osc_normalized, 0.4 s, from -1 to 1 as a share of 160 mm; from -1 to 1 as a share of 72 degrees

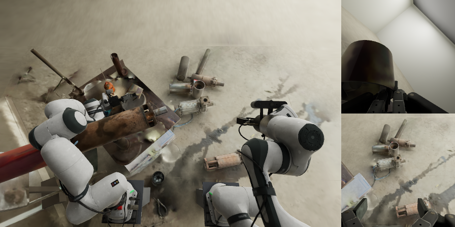R 351 -368 410, 50 0 -86, -1 -100 -1, 89. L 648 284 129, 40 -92 0, -56 -25 79, 8. Camera 55 -12 1121, 41 2 -91, 2 -100 -2

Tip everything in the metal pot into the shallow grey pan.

[0.000, 0.000, 0.000, 0.000, 0.000, 0.000, -1.00, -0.090, -0.042, -0.123, 0.137, -0.184, -0.042, 0.99]
